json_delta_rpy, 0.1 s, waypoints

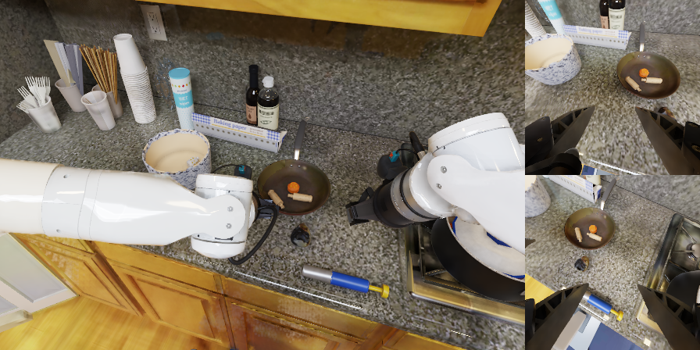R 486 -151 182, 44 14 -89, 38 -93 3, 74. L 496 111 118, 64 5 -77, 8 -100 0, 65. Camera 87 -15 668, 68 15 -72, 21 -98 0

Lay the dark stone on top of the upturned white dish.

{"right": {"position": {"x": -13.1, "y": 57.1, "z": -23.0}, "rotation": {"roll": 0.8, "pitch": -0.9, "yaw": -1.7}, "grip": 0.96}, "left": {"position": {"x": 8.2, "y": 58.6, "z": 21.5}, "rotation": {"roll": -0.1, "pitch": 1.0, "yaw": 2.0}}}
